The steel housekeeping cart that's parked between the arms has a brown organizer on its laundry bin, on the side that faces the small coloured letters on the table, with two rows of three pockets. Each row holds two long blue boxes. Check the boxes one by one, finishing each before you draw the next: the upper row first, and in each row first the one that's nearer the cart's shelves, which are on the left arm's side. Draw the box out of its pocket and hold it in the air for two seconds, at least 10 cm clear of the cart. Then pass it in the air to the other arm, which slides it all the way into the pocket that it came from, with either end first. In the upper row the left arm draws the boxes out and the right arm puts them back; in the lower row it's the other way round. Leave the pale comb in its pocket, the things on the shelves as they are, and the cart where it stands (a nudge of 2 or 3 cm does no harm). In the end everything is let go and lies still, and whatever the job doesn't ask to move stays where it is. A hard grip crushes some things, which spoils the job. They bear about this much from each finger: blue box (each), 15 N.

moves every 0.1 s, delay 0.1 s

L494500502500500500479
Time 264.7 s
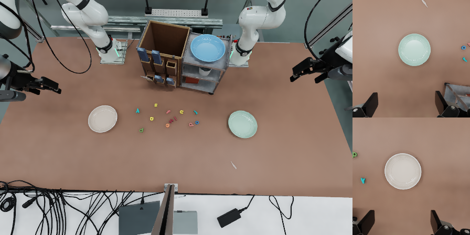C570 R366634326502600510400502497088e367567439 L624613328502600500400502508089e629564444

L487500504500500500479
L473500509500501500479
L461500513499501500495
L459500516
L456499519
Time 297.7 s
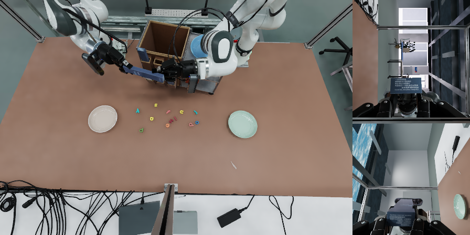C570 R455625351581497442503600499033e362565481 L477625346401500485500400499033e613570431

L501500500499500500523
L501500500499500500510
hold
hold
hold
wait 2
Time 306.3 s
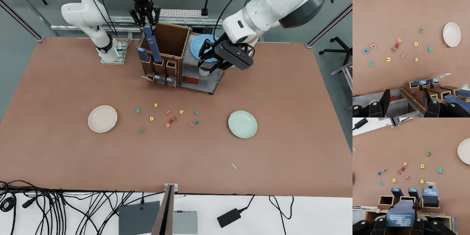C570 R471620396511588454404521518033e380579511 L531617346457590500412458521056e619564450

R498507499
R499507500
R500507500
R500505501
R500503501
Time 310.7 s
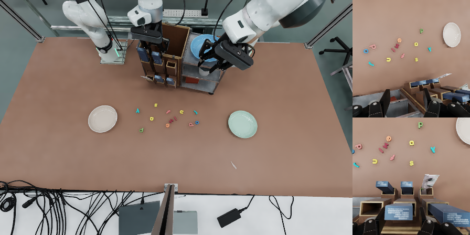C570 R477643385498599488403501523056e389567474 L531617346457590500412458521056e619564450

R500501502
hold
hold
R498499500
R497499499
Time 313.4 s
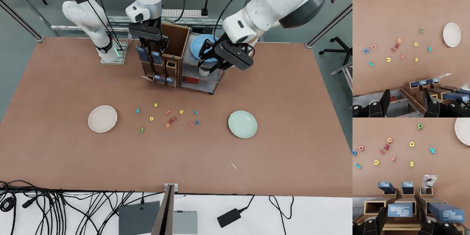C570 R476637384498599487403501524056e388567474 L531617346457590500412458521056e619564450

R494454492499498493500
R481459492499498489500 L495500503500500500512
R471465495499499486500 L491500505499500500512
R464472498498499486500 L488500506499499499512
R458482499498500487500 L478500512
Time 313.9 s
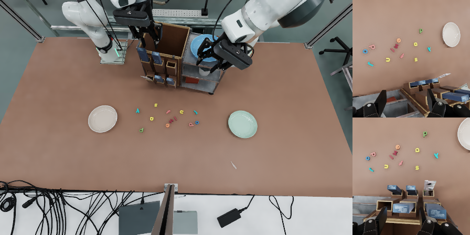C570 R471622380509599486404513523056e386567479 L530617347457590499412458522067e619564450

R457491500497500488500 L471500517500498497500
R456497499497499489500 L465501520500498496500
R457501498498499490500 L461502520500498495500
R458504498499499490500 L459501519499498495500
R460505498499499491500 L457500517499498496500
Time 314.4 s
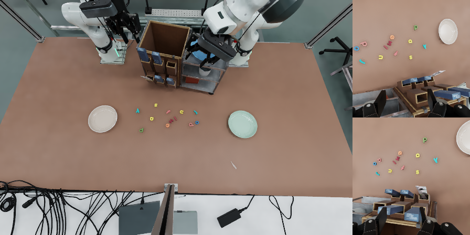C570 R453615378523596482406526523056e381570493 L518617355458591499411460522068e617564451

R472506499500499493500 L466499509500498497500
R473507500500499493500 L464499508501498497500
R473507500500499493500 L462499507501498497500
R468507498499499492500 L456499509501498497500
R474507499500499494500 L461498507
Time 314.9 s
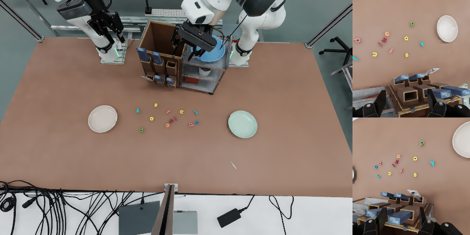C570 R438614377530593480409534523056e377572500 L506618363463593497409464522068e615565450

R473507499500499494500 L460498508501499498500
R472507499500499494500 L459498508501499497500
R468507499500498494500 L455498510500498497500
R475507500500498494500 L461498508501498498500
R477508501501498496500 L460499509502498498500
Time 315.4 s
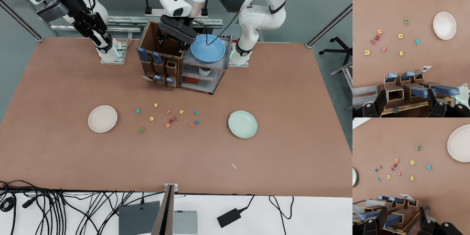C570 R424614375536591478411540522056e374574504 L492619370466594495408468523068e612567443

R479508501501498497500 L460499508502498497500
R477508501 L457499510501498496500
R482507502 L464499508502498497500
R486508502 L463501509502497497500
R489508502502499501500 L464503508502497496500
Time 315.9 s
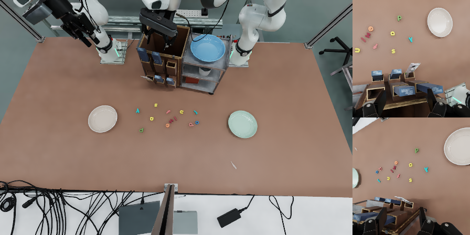C570 R414614374540589477413544521056e372575506 L478620377469595494407471524068e605571435

R490508502502499502500 L461504510502497495500
R492508502502499502500 L467502507502497496500
R494508502502499503500 L470506504502496495500
R495508502503499503500 L475508500502496495500
R496508502503499503500 L479508498501496495500
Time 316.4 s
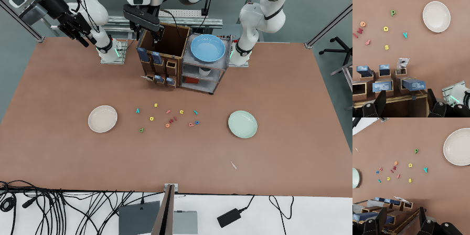C570 R412614374541588477413545521056e371575506 L466623385474596494406476524068e595577430

R496508502502499503500 L481507497501496496500
R496508501502499503500 L484506495501495496500
R497507501502499503500 L488504493501495497500
R498505500 L493502490501495497500
R499503498 L496503489500495497500
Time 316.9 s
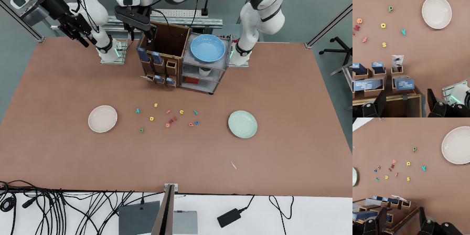C570 R411615375540589479413544521056e371575506 L459626389477597494405479525068e587583428

R500502497 L498505488500495497500
R501501497 L499506489500495497500
R501501497 L499508490500495497500
R501500498 L500507490500495497500
R501500498 L501505489500495497500
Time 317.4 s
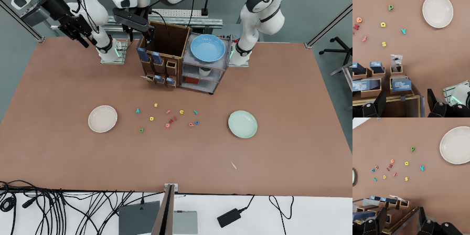C570 R411616375538590480412542521056e372575506 L458628390479598494405481524068e584585428

R501499498 L502502488500495497500
R501499498 L502500487500495498500
R501498498 L502499487500495498500
R501497498 L502499487500495499500
R501497498 L500499490500496499500
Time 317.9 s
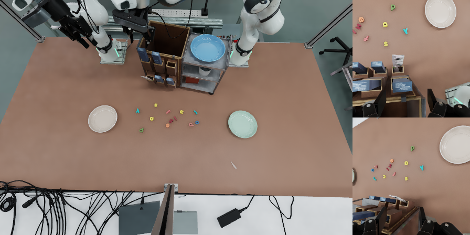C570 R411617375539590480412542521056e372574506 L458629389481598493404483523068e583587428

R501497499 L499498493
L498497497
L498496500
L499496501
L500498502
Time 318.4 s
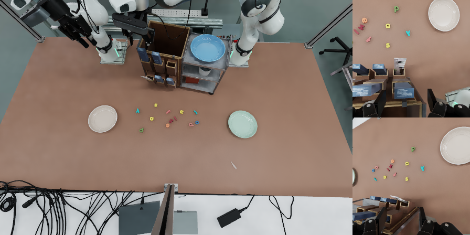C570 R411616374539590480412542521056e372574505 L458629387482598493403484520068e581589427

hold
hold
hold
hold
hold
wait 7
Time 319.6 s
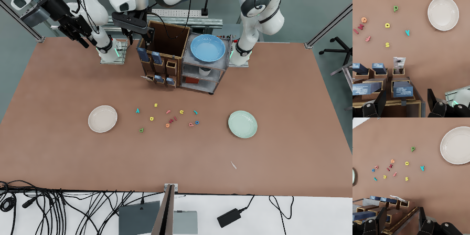C570 R411616374539590480412542521056e372574505 L458629387482598493403484520068e581589427

L501499499
L501498499
L502500500
L502501502498500499500
L504508506495501496500
L505514510493501494500
L504522513492501492500
L504525513491500492500
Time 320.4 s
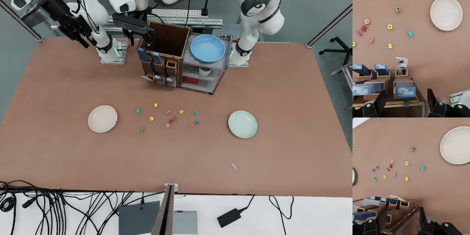C570 R411616374539590480412542521056e372574505 L458632389486598489403488522068e580588428

L504519508493500494500
L504518504494500495500
L504515501494500496500
L504512499494499497500
L502511500496499498500
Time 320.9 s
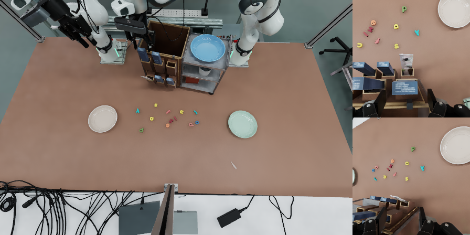C570 R411616374539590480412542521056e372574505 L459641392494598482403498523068e579589430

L501509501497499499500
L500508500
L500508500
L500506499
L500505500
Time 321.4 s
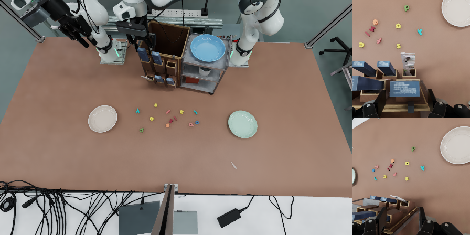C570 R411616374539590480412543521056e372574505 L460645393496598481403500523068e579588430

L500505499
L500503499
hold
hold
L501498498
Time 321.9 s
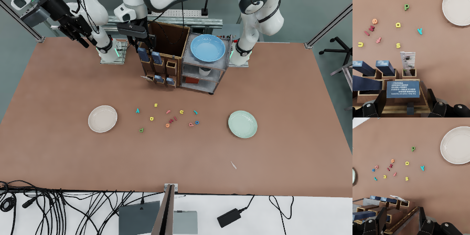C570 R411616374539590480412543521056e372574505 L460647393496598480403501523068e579588430

L501498499
hold
hold
hold
L499501501
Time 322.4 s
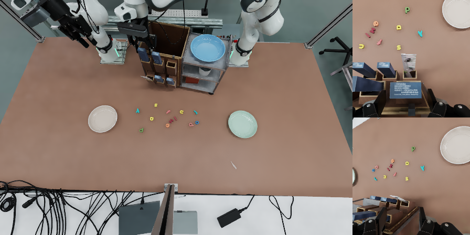C570 R411616374539590480412543521056e372574505 L460646392495598478403500522068e580587431

L499501501
L498501501
L498501502
L498501502
L498501502501500501480
L498501502501500501480
L499501501501500500480
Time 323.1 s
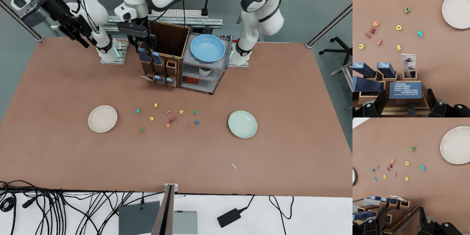C570 R411616374539590480412543521056e372574505 L460647392495597478403500522060e580587431

L500501501501500500495
hold
hold
hold
hold
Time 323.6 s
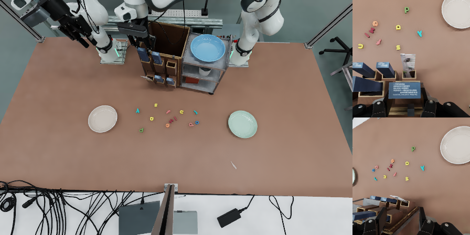C570 R411616374539590480412543521056e372574505 L460647393495598479402500522048e580587431

hold
hold
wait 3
L500500500500500500485
L500500500500500500485
L500500500500500500486
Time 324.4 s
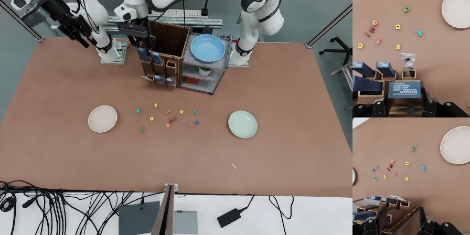C570 R411616374539590480412543521056e372574505 L460647393495598479402500522041e580587431

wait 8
L500495499
L500489499
L501479498500500501500
L502470497501500502500
L504461496501500503500
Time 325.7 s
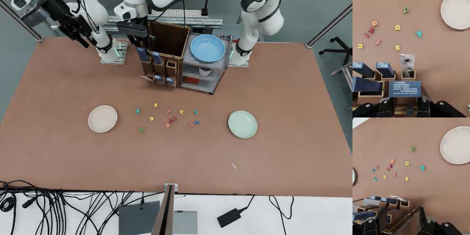C570 R411616374539590480412543521056e372574505 L459645392494598479402498522033e580587431

L506456495501500503500
L508453493501501503500
L510453492501501503500
L510454491502500504500
L510455490502500504500
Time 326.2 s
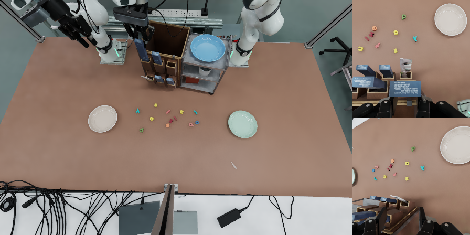C570 R411616374539590480412543521056e372574505 L460630390488597480402493521033e582585432

L506457489502500506500
L501459487502500509500
L496466477503500512500
L492473466503500514500
L491480462502500514500
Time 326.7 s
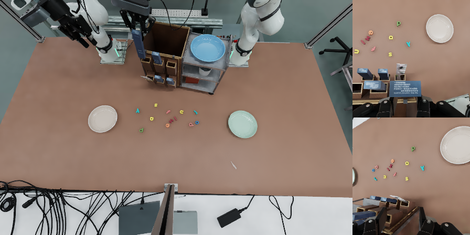C570 R411616374539590480412543521056e372574505 L460616385478596481404481518033e585583431

R501502498499500498512 L496488458502500515500
R503503496499501497512 L501494457503501517500
R504503495498501496512 L506499461502501516500
R511505487496502490500 L516504462502500518500
R518508481494502484500 L523506466501499520500
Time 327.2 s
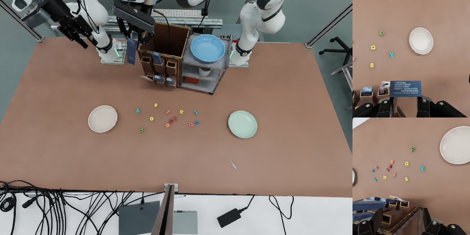C570 R411617374539590479412543522068e371574505 L457612368457589486410459516033e592581426

R524511476493502477500 L529509471501498522500
R526513474492502474500 L535513474500497522500
R526513473491502473500 L537516479500497521500
R526512473490502473500 L536518483499497521500
R525510474490502473500 L533518487499496521500
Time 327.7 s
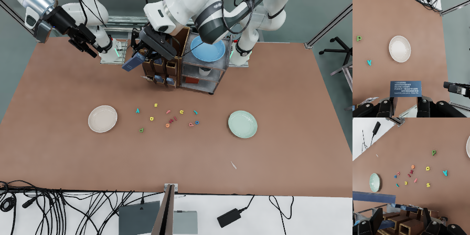C570 R419621366560574471428566521068e367573504 L463613354429570490429430511033e607573428

R524509475490503473500 L529517489499496521500
R523507476490504474500 L526516492500496521500
R522506476490504474500 L523514493500497522500
R521505477490504475500 L519511495500497522500
R520504477490505475500 L516509495500498522500
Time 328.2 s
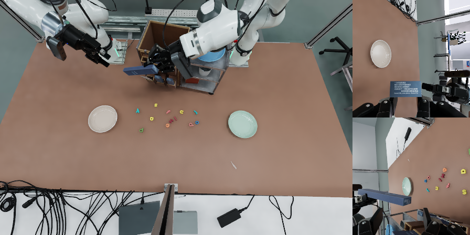C570 R430624359580546462456589514068e360571499 L473619348411544488456410504033e615570430

R511503481492505483500 L508504498499499516500
R509502482493505485500 L503502498500500516500
R509499483493505486500 L499498498500500517500
R509497484492505485500 L498497499500501518500
R505498488493504489500 L497495501500502514500
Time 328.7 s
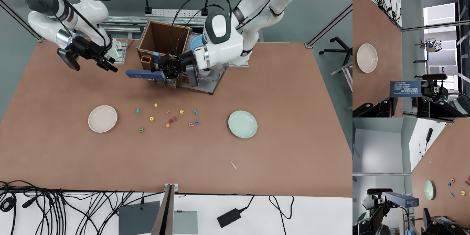C570 R437626355587523457479597509068e356568491 L478624346404524484475403501033e620571427

R504498489494504490500 L497493502500503513500
R503496489494504490500 L496491502500502513500
R504495489494504489500 L496491503500502513500
R504496489494504489500 L496493504500502513500
R503497488494504490500 L497492504499502513500
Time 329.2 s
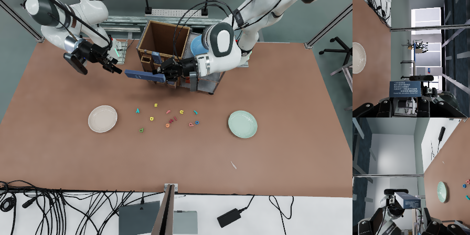C570 R440626354589510455491599506068e356567486 L478626345402512484488401499033e624573421

R502498488494504491500 L497492503499501512500
R500498489495504494500 L497491502499501510500
R497498489496504496500 L497490502499501507500
R496496490496504498500 L497489502498501505500
R495495491496504498500 L497488502498501504500
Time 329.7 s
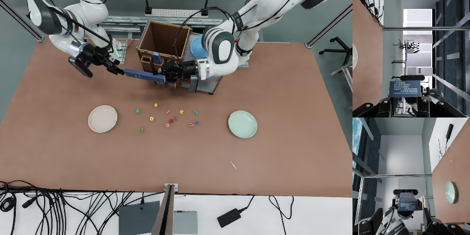C570 R443627353589503455499600504068e357566483 L478627345401504484496400498033e626575417

R495494491496504498500 L497488503498501504500
R495494491496504498500 L498490502498501503500
R495496492496504499500 L498493501
R496498494498503499500 L499496501
R497500496 L499498500
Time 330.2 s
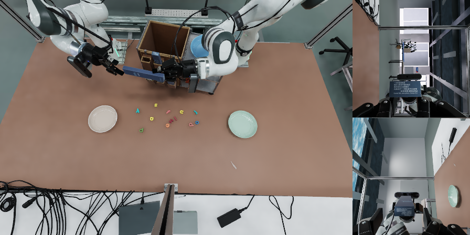C570 R442625352588500452500600501068e357566482 L477625346401501484499400500033e626575417

R498501498
hold
hold
hold
hold
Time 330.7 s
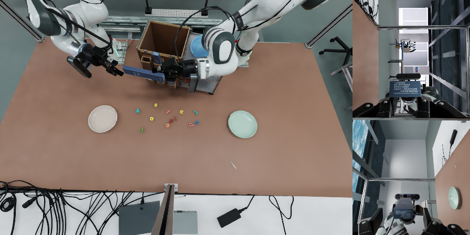C570 R441626351587500451501600500068e357566482 L477625346401500485500400500033e626575417

hold
hold
hold
hold
hold
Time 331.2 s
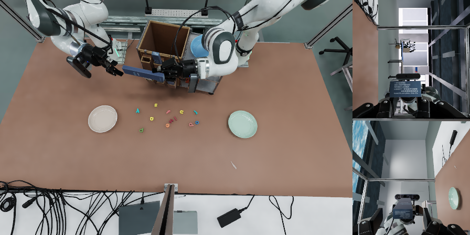C570 R441626351587500451501600500068e357566482 L477624346401500485500400500033e626575417

hold
hold
hold
hold
hold
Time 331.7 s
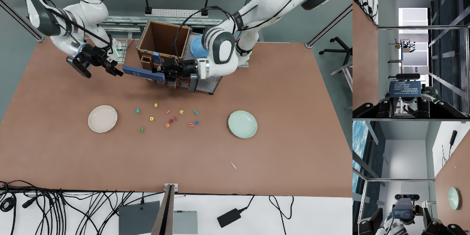C570 R441626351587500451501600500068e357566482 L477624346401500484500400500033e626575417

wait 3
R504499500
R508499500500500499500
R516498499500501498500
R520499497
R522500496
